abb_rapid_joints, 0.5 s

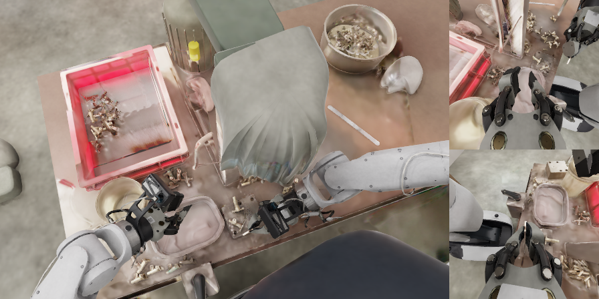R joints 26 -28 -53 -120 -35 -25 -11, 279 -72 138, -2 87 -49, 100 3 2, 2. L joints 36 -34 -28 -110 21 -25 -30, 400 53 179, 21 -83 -52, -95 -30 9, 16. Camera 203 42 937, 34 -17 -92, -45 -89 0
T_ROB_R: MoveAbsJ [25.6,-27.8,-53.2,-120.2,-35.4,-25.0,-10.5], vmax, fine, tool0;
T_ROB_R: g_MoveTo 2.1;
T_ROB_L: MoveAbsJ [35.5,-33.9,-28.3,-109.7,21.0,-25.5,-29.7], vmax, fine, tool0;
T_ROB_L: g_MoveTo 16.2;

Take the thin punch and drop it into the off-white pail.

T_ROB_R: MoveAbsJ [19.4,-31.3,-50.6,-118.7,-34.1,-20.7,-16.3], vmax, fine, tool0;
T_ROB_R: g_MoveTo 0.0;
T_ROB_L: MoveAbsJ [48.8,-30.5,-27.4,-118.2,42.5,-34.7,-9.3], vmax, fine, tool0;
T_ROB_L: g_MoveTo 16.9;
